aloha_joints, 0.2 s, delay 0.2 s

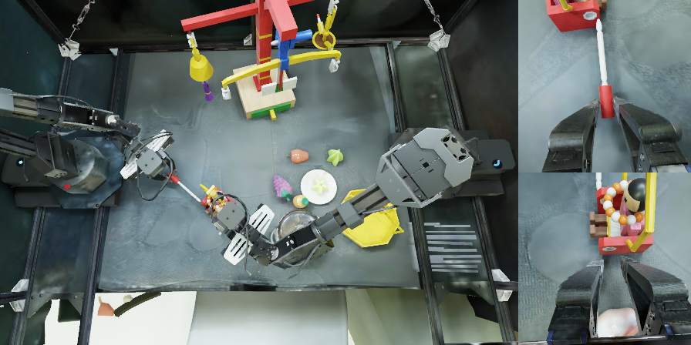R joints 29 39 -7 -55 54 104, -145 72 39, 45 54 -71, 76 -65 -1, 17. L joints 20 -15 70 -64 32 119, -19 234 37, -36 -44 -82, -72 69 -6, 13. Camera -257 -3 828, 29 0 -96, -2 -100 0
[0.347, -0.257, 1.219, -1.110, 0.551, 2.075, 0.20, 0.504, 0.680, -0.118, -0.960, 0.936, 1.808, 0.27]

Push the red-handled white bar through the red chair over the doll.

[0.348, -0.248, 1.204, -1.105, 0.548, 2.065, 0.00, 0.487, 0.709, -0.143, -0.966, 0.929, 1.799, 0.26]
